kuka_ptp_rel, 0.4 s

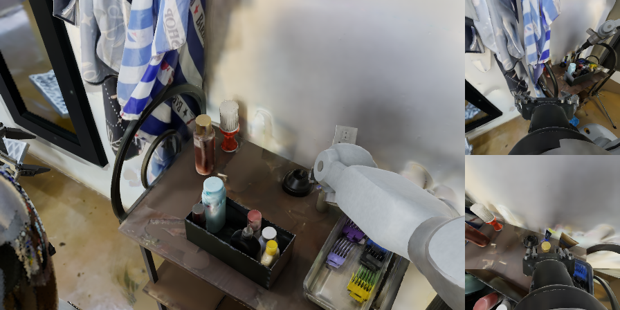R joints -138 -72 78 81 138 -21 24, 675 -38 113, 53 22 -82, 38 -93 0, 52. L joints 143 -53 -114 -122 -52 34 52, 300 458 233, 75 -31 -59, -39 -92 -3, 102. Camera 17 -229 947, 54 38 -75, 58 -82 0

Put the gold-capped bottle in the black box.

R: PTP_REL {A1 -0.12, A2 -0.04, A3 -0.04, A4 -0.21, A5 -0.05, A6 0.10, A7 -0.22}
R: GRIP(15.0)
